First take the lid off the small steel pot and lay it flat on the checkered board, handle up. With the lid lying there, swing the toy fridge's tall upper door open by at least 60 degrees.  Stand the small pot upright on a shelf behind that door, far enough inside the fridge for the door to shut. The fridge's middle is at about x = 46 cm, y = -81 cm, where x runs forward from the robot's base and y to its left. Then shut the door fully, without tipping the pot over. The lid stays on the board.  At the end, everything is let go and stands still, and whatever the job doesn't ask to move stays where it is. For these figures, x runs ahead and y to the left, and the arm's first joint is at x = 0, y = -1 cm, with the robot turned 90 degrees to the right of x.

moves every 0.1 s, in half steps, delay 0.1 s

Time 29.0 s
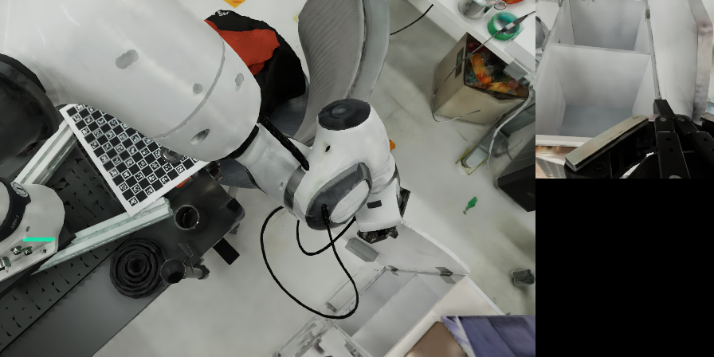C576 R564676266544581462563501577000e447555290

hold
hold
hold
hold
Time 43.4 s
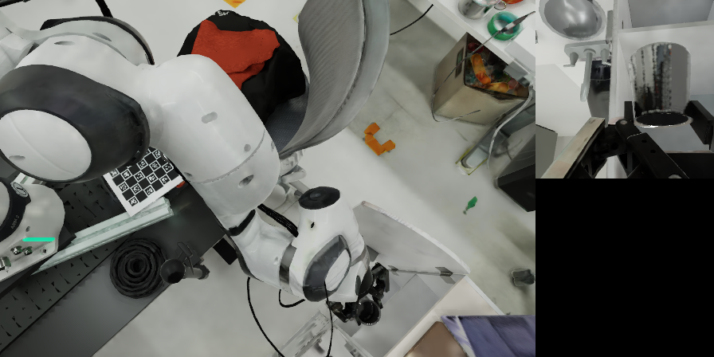C576 R558700225540570440582503558056e456581291

R575554470502488498490
R576558466503490496490
R578560464503492496490
R580560465503492496490
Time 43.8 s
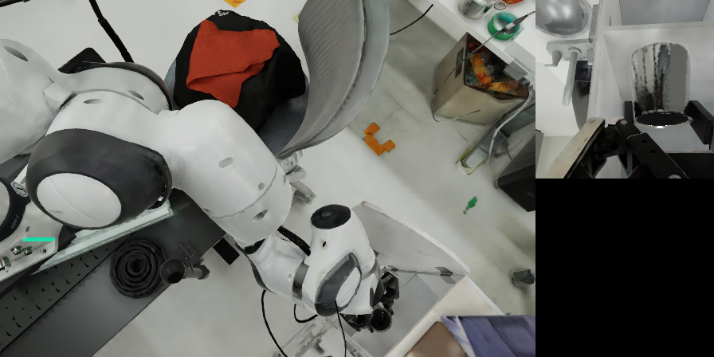C576 R566708220543570443578503562056e459590282

R563544470503496496490
R555540468
R551534469
R549532471
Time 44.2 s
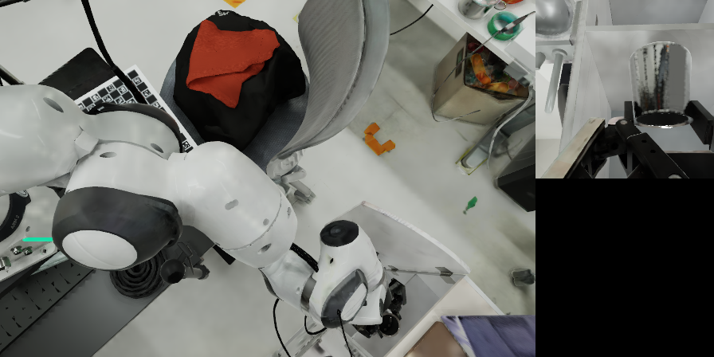C576 R572715217545571445576502565056e460600273

R542528472
R536522474
R529520477
R527518479
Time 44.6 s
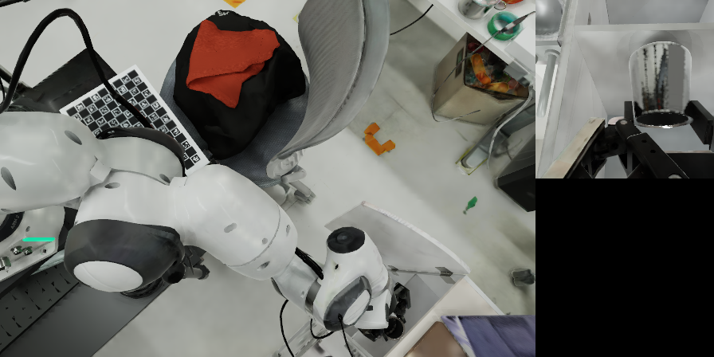C576 R576719214545571446575502566056e460607268

R524516480
R522516482
R520516481
R518512481
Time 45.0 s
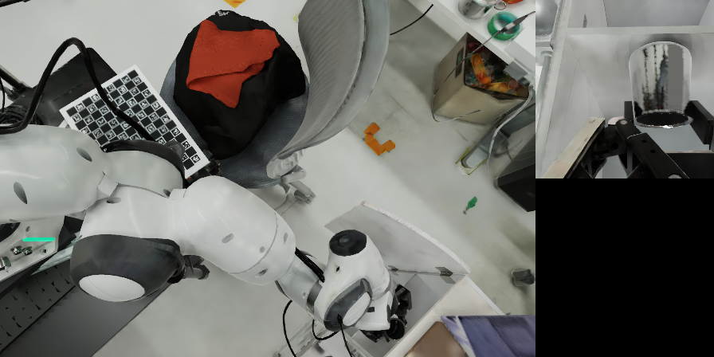C576 R578722213546570446575502566056e459612265

R516506483
R511504484
R507504485
R505504487
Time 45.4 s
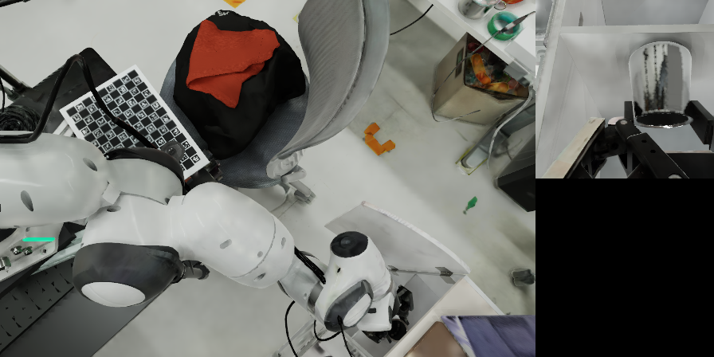C576 R579723213546570445575502566056e458615263

R504504489
R502504492
R501504496
hold
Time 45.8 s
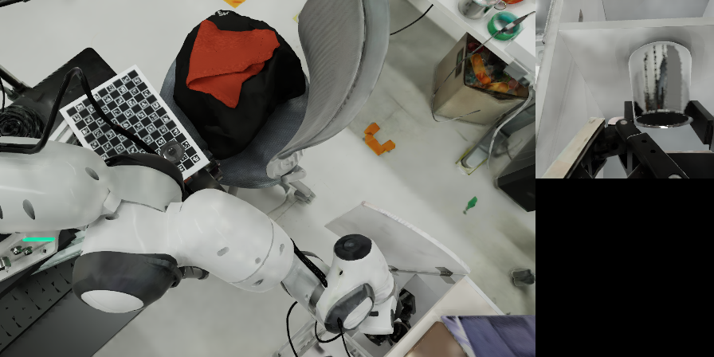C576 R580723211546570445576501565056e458617261

R498504502
R497504504
R497504504
R497504504
